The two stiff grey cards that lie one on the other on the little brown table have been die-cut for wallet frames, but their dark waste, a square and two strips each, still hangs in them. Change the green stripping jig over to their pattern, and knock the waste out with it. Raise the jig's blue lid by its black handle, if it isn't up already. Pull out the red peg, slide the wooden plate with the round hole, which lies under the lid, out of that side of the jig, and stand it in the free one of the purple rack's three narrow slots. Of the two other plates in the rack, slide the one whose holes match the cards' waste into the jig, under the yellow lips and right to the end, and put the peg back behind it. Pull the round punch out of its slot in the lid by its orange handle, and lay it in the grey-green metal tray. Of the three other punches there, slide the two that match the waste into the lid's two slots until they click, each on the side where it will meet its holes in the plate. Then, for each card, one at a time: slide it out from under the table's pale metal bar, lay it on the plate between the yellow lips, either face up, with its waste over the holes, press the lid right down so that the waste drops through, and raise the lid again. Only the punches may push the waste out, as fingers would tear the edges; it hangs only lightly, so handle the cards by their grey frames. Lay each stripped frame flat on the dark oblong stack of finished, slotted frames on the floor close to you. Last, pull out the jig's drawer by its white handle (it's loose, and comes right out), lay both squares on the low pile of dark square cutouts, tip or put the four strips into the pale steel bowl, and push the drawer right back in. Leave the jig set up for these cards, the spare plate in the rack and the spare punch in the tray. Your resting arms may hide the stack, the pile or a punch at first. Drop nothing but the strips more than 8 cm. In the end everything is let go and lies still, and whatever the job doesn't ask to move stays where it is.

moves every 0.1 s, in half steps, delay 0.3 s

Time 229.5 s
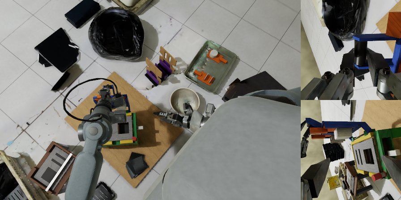C572 R508727304413540528539592489078e645646304 L453714337495562578506579438017e437681190

L502508511
L503506506
hold
hold
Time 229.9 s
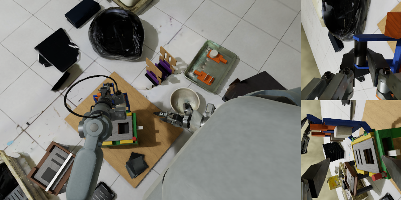C572 R508727304413540528539592489078e645646304 L453715340495562578506579438017e438681193

hold
L501502499500502500526
L501500499500502500526
L500500500500500500521
L497498500500498500506
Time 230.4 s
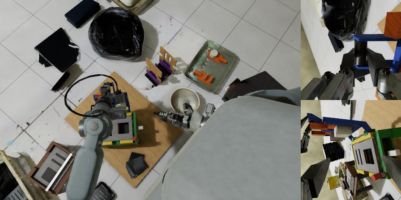C572 R508727304413540528539592489078e645646304 L453715340495562578505579438020e438681193

hold
hold
hold
L502472466501502499500
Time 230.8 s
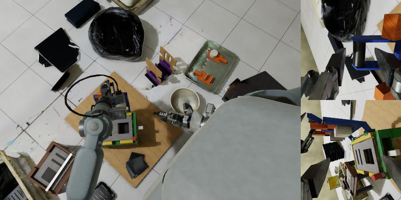C572 R508727304413540528539592489078e645646304 L453716340495562578506578438041e437681192

L505448434502502496500
L502452442505510485496
L508468464507518472500
L490486477506516468500
L485496486506514468500
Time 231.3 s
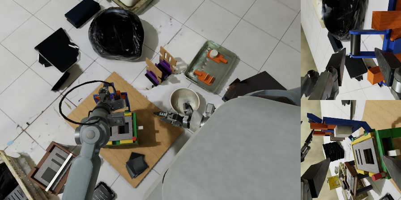C572 R508727304413540528539592489078e645646304 L456709331503561579508579439041e436678185

L482504489505514469500
L485508489502514469500
L484508488499510466500
L485510486496508466500
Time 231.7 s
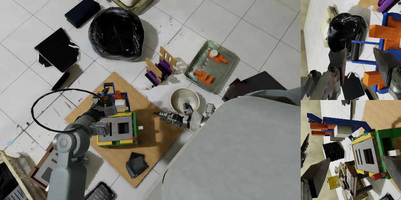C572 R508727304413540528539592489078e645646304 L457707327529554579519578440038e435675177

L485512486493506466500
L488512487491506465500
L487512485486502467500
L487514485485498468500
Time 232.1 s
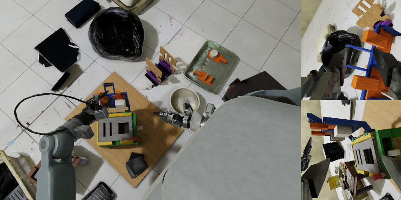C572 R508727304413540528539592489078e645646304 L457709324549545575533569436038e435675177

L490516482482494468500
L491520481479492471500
L493522480476488473500
L495524480473486476500
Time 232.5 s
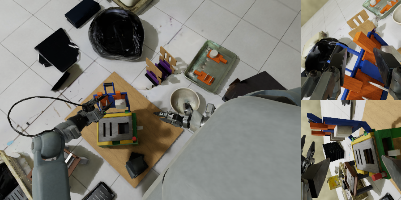C572 R508727304413540528539592489078e645646304 L457711321560539570549551429038e435676179

L496526477473484482500
L496526477473482484500e511504479
L500524479471480486500e511504477
L503522479471478488500
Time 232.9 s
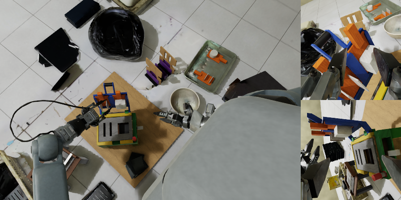C572 R508727304413540528539592489078e645646304 L456717316560542568563527427038e436676178

L500524479473476494500
L500526479473478497500
L503526479472476498500
L502526482473476500500
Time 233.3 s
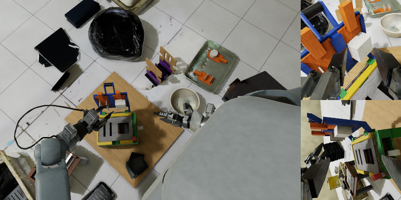C572 R508727304413540528539592489078e645646304 L455724311553552567576506435038e437676173

L505528479474476501500
L501528480473474503500
L504528480474476504500
L504528486476476506500
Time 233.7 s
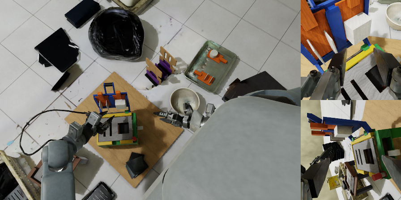C572 R508727304413540528539592489078e645646304 L455731307540566563587493451038e437675171

L505534482474476507500
L488548465468474515500e384348556
L489552461467474517500e418382571
L493546466469476517500
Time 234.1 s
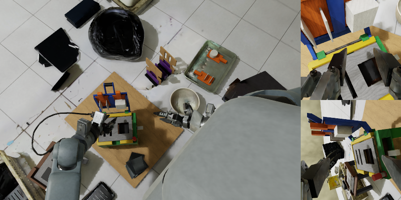C572 R508727304413540528539592489078e645646304 L456736305529577557594487470038e430666174

L498536477475480514500
L502530485481484509500
L498524489485486508500
L496512493491492505500e491480535
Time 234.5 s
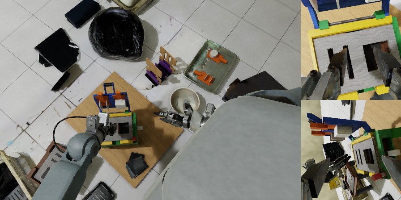C572 R508727304413540528539592489078e645646304 L455746298511590543599492492038e416648186

L497510497493494504500e490478533
L490512495493492507500
L496514496491492505500
L499514493493490504500e495482537
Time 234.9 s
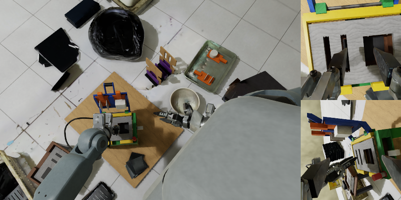C572 R508727304413540528539592489078e645646304 L455749296504593535600495500038e415646195

L499512496493490504500e493474544
L492510494491494505500
L494504500496496504500
L494502500e498490510
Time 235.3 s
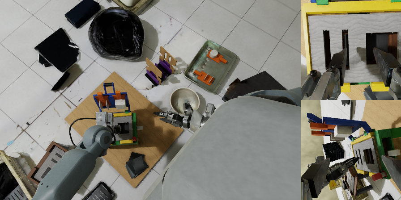C572 R508727304413540528539592489078e645646304 L455752294500595530600498507038e414644201

Le497490505
hold
hold
hold
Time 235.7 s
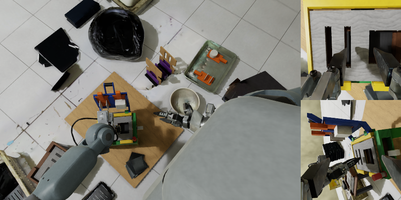C572 R508727304413540528539592489078e645646304 L455753294497596528600500509038e414642204

L500510503
L501518504501500499500
L503516500e496478522
L500516497e494468529
L496514501
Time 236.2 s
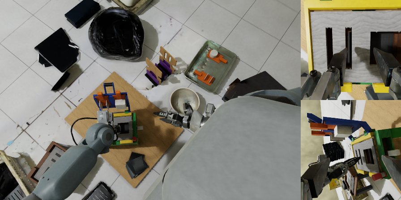C572 R508727304413540528539592489078e645646304 L455754295498596529600500509038e414641206

L496516498
L499508499e499480520
L499510499e499474525
L496512501
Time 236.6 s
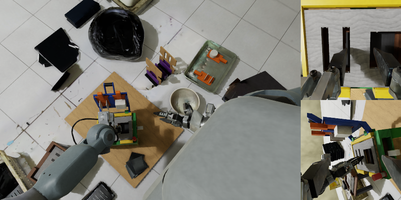C572 R508727304413540528539592489078e645646304 L455757295498596529600500509038e413638210

L497514497
L499508499500500500462
L500504500500500500462e500482518
L499502501500500500471e500480518
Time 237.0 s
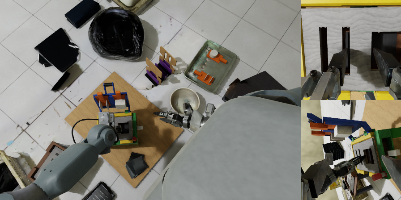C572 R508727304413540528539592489078e645646304 L455759295498596529600500509038e413636213

L499502499500502500471
L499502499500500500471
hold
hold
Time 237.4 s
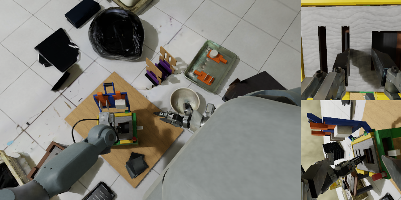C572 R508727304413540528539592489078e645646304 L455759295498596529600499508030e413634215

L499494499500500508490
L497486500498500515490
L492486500499502511490
L483490499
L476476494e492460497
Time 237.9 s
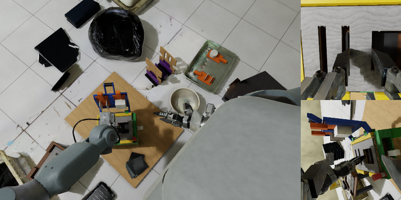C572 R508727304413540528539592489078e645646304 L455758295493596528600505509030e413633216

L476460494499500499490e491448492
L467452481500500494490
L459452469502500490490
L460464455500496492490
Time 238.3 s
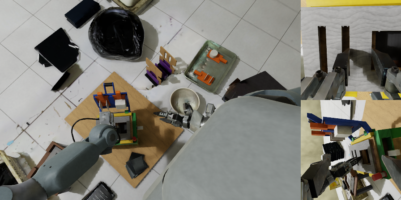C572 R508727304413540528539592489078e645646304 L451754294492596528600506508030e412629214

L469474453502494496490e495458443
L481490439500492497490e497468446
L483498430501490499490
L487502428501490499490
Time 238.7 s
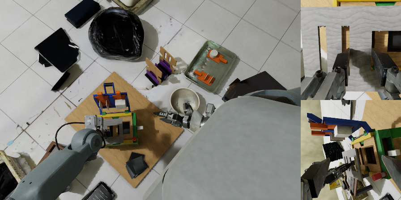C572 R508727304413540528539592489078e645646304 L444747286497596529599500511030e410621202

L490502429500490497490
L487502431501488499490
L485504430501488499490
L494504452499492499490
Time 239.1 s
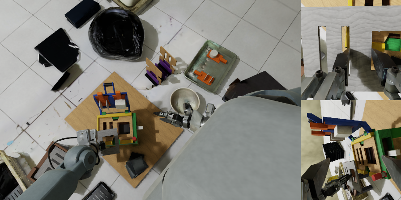C572 R508727304413540528539592489078e645646304 L440747272496596529598499518030e410618189

L493506453499490499490
L486506443501488499490
L486512427501484499490
L494508452501490499490
